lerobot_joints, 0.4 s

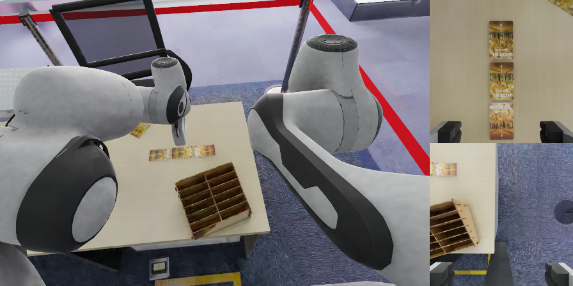R joints -1 -40 1 -153 -1 114 45, 336 -253 309, 1 -2 -100, 0 -100 2, 78. L joints -37 22 17 -114 -10 135 -59, 569 33 145, 0 -2 -100, 100 -1 0, 67. Camera 34 -61 777, 59 -2 -81, -9 -100 -4
{"right_j1.pos": -0.8, "right_j2.pos": -40.0, "right_j3.pos": 0.6, "right_j4.pos": -153.2, "right_j5.pos": -0.5, "right_j6.pos": 113.9, "right_j7.pos": 44.6, "right_grip.pos": 100, "left_j1.pos": -36.8, "left_j2.pos": 21.6, "left_j3.pos": 16.9, "left_j4.pos": -114.0, "left_j5.pos": -10.0, "left_j6.pos": 134.9, "left_j7.pos": -58.7, "left_grip.pos": 86}

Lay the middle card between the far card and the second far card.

{"right_j1.pos": -0.8, "right_j2.pos": -40.0, "right_j3.pos": 0.6, "right_j4.pos": -153.2, "right_j5.pos": -0.5, "right_j6.pos": 113.9, "right_j7.pos": 44.6, "right_grip.pos": 100, "left_j1.pos": -37.5, "left_j2.pos": 22.6, "left_j3.pos": 17.4, "left_j4.pos": -112.8, "left_j5.pos": -9.6, "left_j6.pos": 134.2, "left_j7.pos": -59.5, "left_grip.pos": 86}
